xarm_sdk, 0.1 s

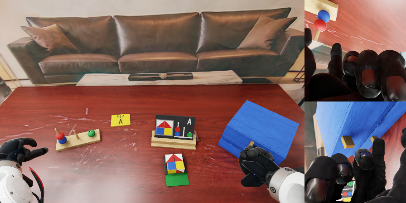R 409 -356 101, 19 -68 -71, -91 -39 13, 25, tips -53 -138 167, -25 -167 161, -30 -151 102, -14 -149 95, -3 -130 70. L 460 373 119, 64 -30 -70, 42 91 0, 39, tips -32 132 202, -14 171 193, -1 133 118, 2 131 100, 14 126 83. Camera 165 -9 616, 73 1 -68, 1 -100 0
right.set_servo_cartesian([408.8, -356.4, 100.7, 169.9, -43.6, -59.8])
right.set_gripper_position(226)
right.move_thumb(-53.1, -138.0, 167.0)
right.move_index(-25.5, -167.1, 160.8)
right.move_middle(-30.3, -150.8, 101.7)
right.move_ring(-13.8, -149.2, 95.2)
right.move_little(-2.6, -130.1, 69.5)
left.set_servo_cartesian([460.4, 373.3, 118.9, 179.8, 45.2, 154.8])
left.set_gripper_position(359)
left.move_thumb(-31.8, 131.8, 202.2)
left.move_index(-14.4, 170.7, 192.9)
left.move_middle(-0.8, 133.3, 118.1)
left.move_ring(2.2, 131.3, 99.6)
left.move_little(14.2, 126.0, 83.3)

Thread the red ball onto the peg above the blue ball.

right.set_servo_cartesian([408.7, -356.5, 100.7, 169.8, -43.7, -59.8])
right.set_gripper_position(250)
right.move_thumb(-52.6, -138.1, 167.1)
right.move_index(-25.3, -166.8, 160.6)
right.move_ring(-13.9, -149.2, 95.1)
left.set_servo_cartesian([443.7, 374.9, 118.8, 179.8, 45.0, 154.8])
left.set_gripper_position(394)
left.move_thumb(-31.3, 132.1, 202.1)
left.move_index(-14.1, 170.2, 192.7)
left.move_middle(-0.9, 133.3, 117.9)
left.move_little(14.3, 125.9, 83.5)
